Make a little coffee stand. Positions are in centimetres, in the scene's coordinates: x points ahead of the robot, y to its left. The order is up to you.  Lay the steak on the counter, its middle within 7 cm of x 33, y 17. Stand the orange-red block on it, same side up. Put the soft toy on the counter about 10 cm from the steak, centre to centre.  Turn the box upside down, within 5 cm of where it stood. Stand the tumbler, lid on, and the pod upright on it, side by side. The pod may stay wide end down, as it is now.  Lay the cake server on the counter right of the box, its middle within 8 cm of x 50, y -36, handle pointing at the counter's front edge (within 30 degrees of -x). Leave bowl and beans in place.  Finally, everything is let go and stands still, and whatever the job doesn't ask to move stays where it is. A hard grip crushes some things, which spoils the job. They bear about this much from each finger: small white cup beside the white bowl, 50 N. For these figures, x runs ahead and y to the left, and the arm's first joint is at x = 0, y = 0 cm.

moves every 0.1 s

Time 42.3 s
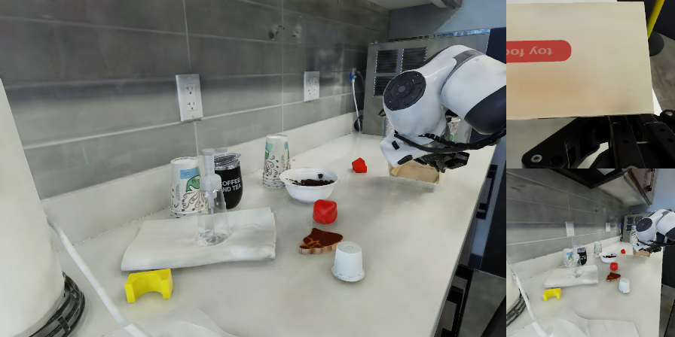C518 R612562424562556555567499426006e608429330

R490508496521500480494
R492511500516499484494
R494513503512499489494
R495513507510500491494
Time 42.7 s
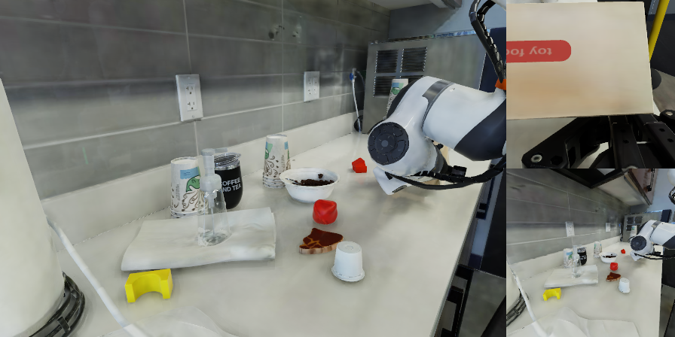C518 R610564421569538562567499426006e599432339

R495509508507500494494
R495506508505499496494
R496503507504499498494
R497501506504499498494
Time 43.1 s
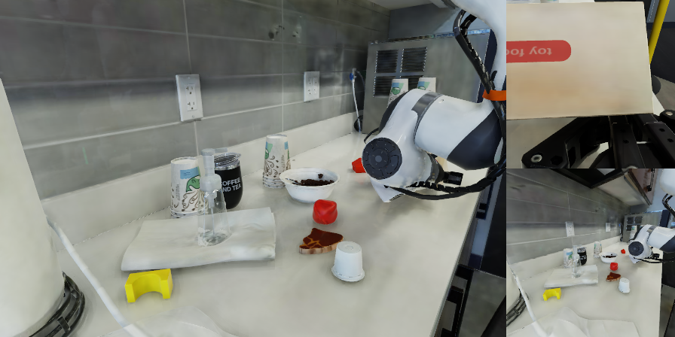C518 R610566422570534562567498426006e595434344

R498499505504499498514
R498499505504499498512
R497501504503499499511
R498503502
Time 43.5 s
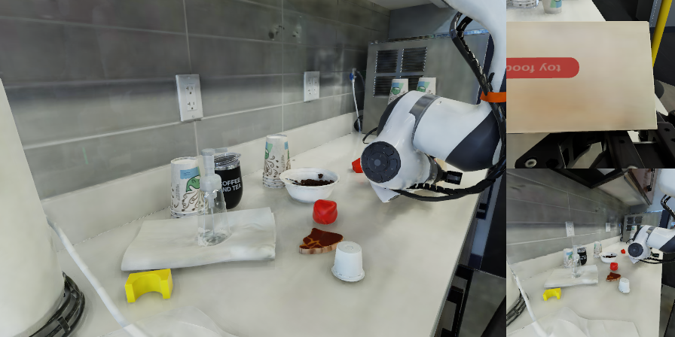C518 R609566423570531564567500426018e594435345

R499503501
R500502500
hold
hold
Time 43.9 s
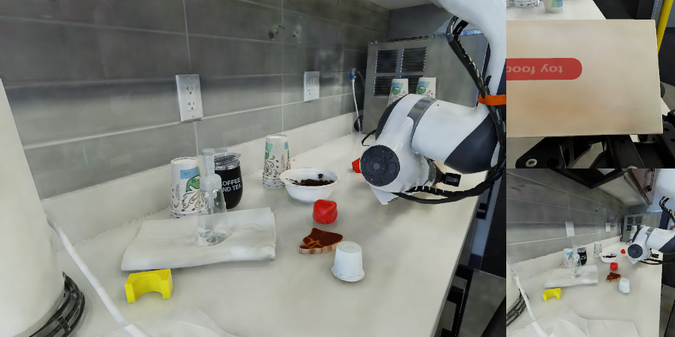C518 R609566424570531564567500426017e593435346

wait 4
R494501493498500502500
R487504487497500503500
R480506480496500505500
R477508474494501506500
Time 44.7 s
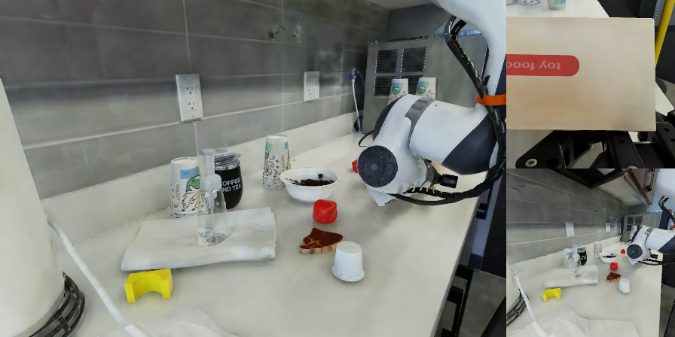C518 R605567422569532565568500427017e592435346

R477512472493501507500
R478514472493502507500
R482516474493502507500
R485517476493502507500
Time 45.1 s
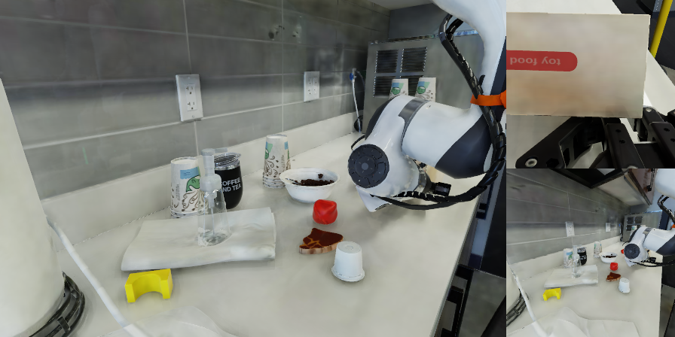C518 R598571416567539563568501427017e591435344

R486517478492502507500
R487516478492502507500
R486513476491502508500
R484509475491501508500
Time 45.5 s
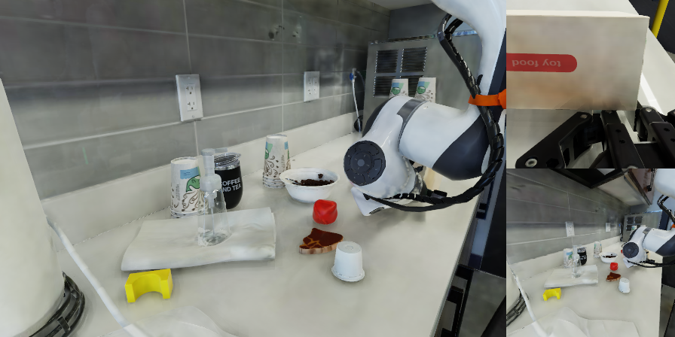C518 R594575412565545561568501427017e590435344

R482503475489501509500
R482497475488501510500
R482489476486500513500
R483484476485500515500
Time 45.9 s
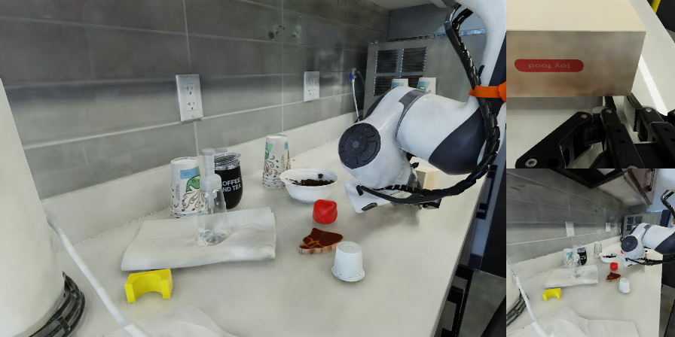C518 R588577406560558555567500426017e593433339

R490485481489500512500
R497487487493500508500
R502493490495500505500
R504499491495500503500
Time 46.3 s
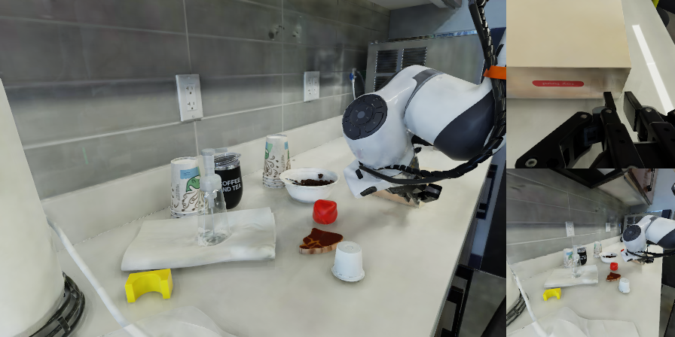C518 R585573404556563553568502427017e599430332

R504502492495501503500
R503502493495501503500
R503501495496501502500
R502499497
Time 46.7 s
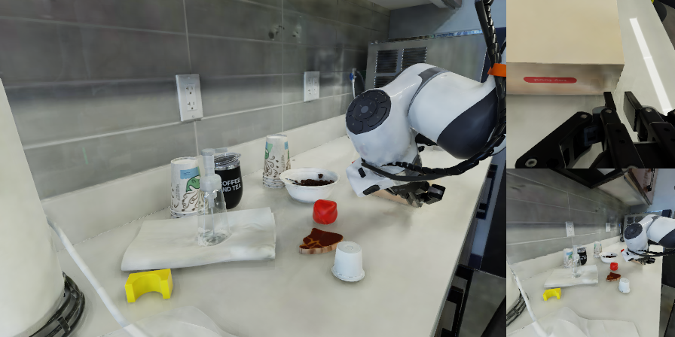C518 R586573403555566550567500426017e600430330

R501499499
hold
hold
hold
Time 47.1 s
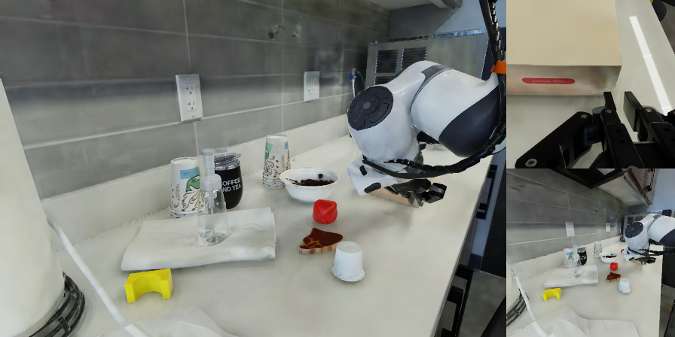C518 R586573402555567550567500426017e602429329

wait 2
R491493492499505505505
R483485484498510510505
R465475469496518517513
R450465458496523523509
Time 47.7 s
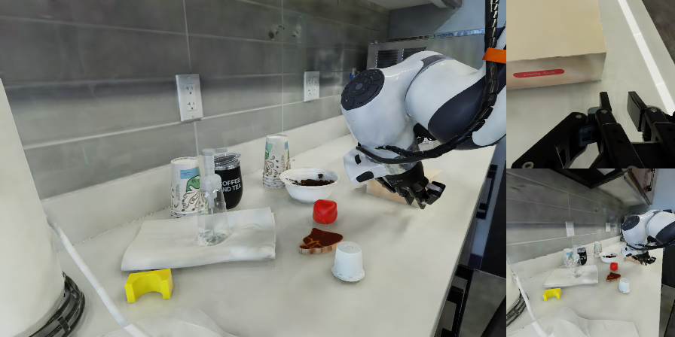C518 R582571396553576538555503417028e605429324

R438466449496525526515
R434470443496526526508
R435480439496525524513
R436488437495524522506
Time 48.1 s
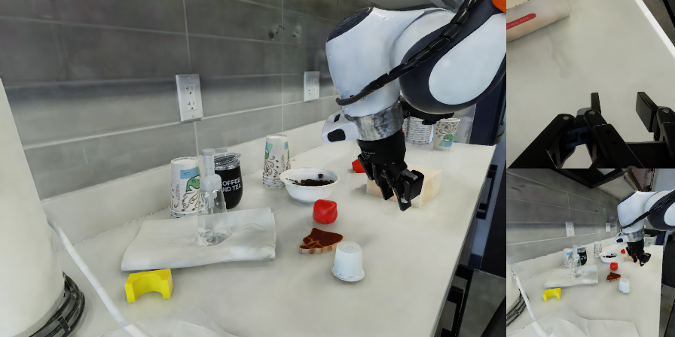C518 R562563380537591520529509405044e613428313

R436494436495525521512
R435497435495527521507
R436497438495529522515
R439495440494530523511
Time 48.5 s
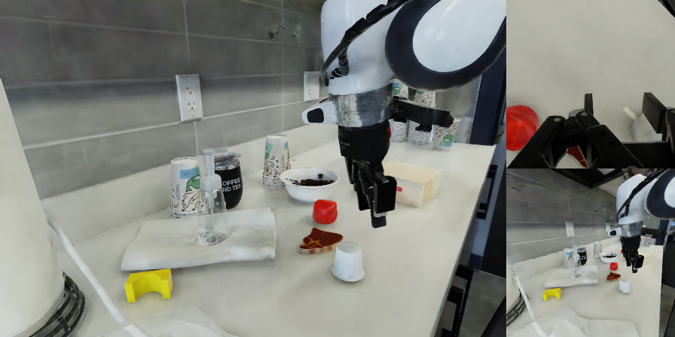C518 R542562362516599506501506400057e617429310

R451495449495526519512
R463495457495521515506
R481498471497514509500
R492501481499508504500
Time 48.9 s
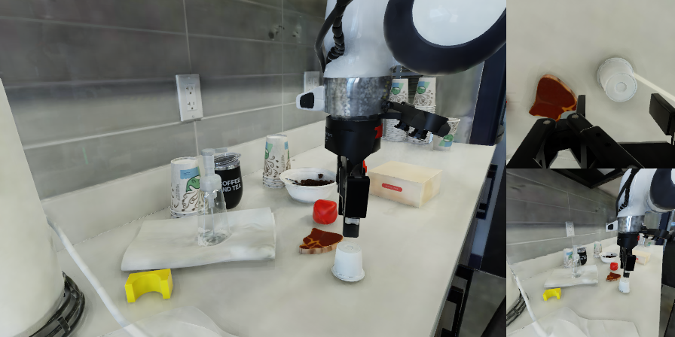C518 R530559352499600500482500402066e620429309

R500503487500505500500
R502504489500503499500
R501504489
R501503489
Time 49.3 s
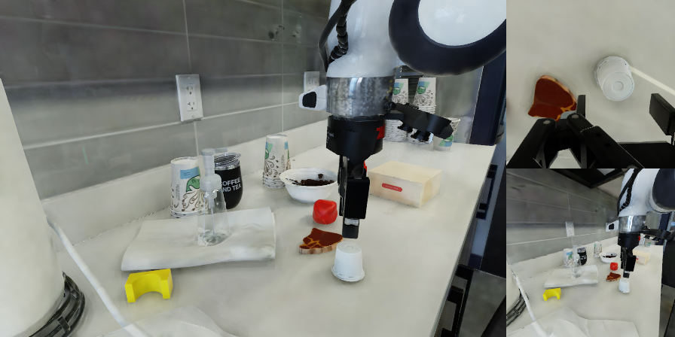C518 R530560351499600500479500402066e621429309

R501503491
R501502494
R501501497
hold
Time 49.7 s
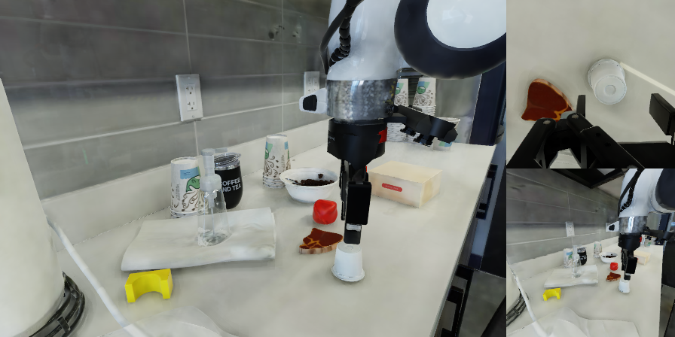C518 R530560349499600500478500402066e621429309

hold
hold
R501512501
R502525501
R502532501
